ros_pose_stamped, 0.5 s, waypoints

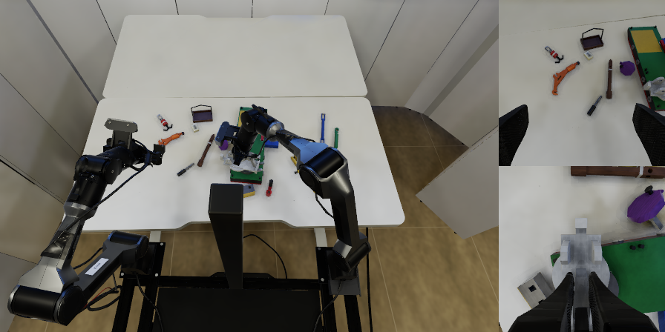R 330 25 115, 2 24 -97, 97 -22 -4, 12. L 245 280 283, 72 -9 -68, -12 -99 0, 99. Camera -198 -17 968, 50 0 -87, 3 -100 2
right_pose: {position: {x: 0.3302, y: 0.0246, z: 0.1151}, orientation: {x: -0.778, y: -0.616, z: -0.083, w: 0.091}}
right_gripper: {position: 0.0120}
left_pose: {position: {x: 0.2452, y: 0.2799, z: 0.2829}, orientation: {x: 0.916, y: -0.056, z: 0.397, w: 0.027}}
left_gripper: {position: 0.0990}

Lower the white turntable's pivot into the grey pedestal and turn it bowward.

right_pose: {position: {x: 0.3375, y: -0.0113, z: 0.1154}, orientation: {x: -0.721, y: -0.680, z: -0.097, w: 0.092}}
right_gripper: {position: 0.0000}
left_pose: {position: {x: 0.2453, y: 0.2801, z: 0.2829}, orientation: {x: 0.916, y: -0.056, z: 0.397, w: 0.027}}
left_gripper: {position: 0.0992}
